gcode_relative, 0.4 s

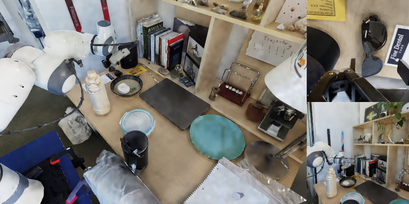R 695 475 68, 12 25 -96, -99 -8 -15, 68. Camera 273 -454 744, 44 53 -72, 77 -64 0

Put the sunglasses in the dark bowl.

G91 G1 X4.5 Y7.5 Z-33.6 A0.2 B0.0 C1.3 S67.7
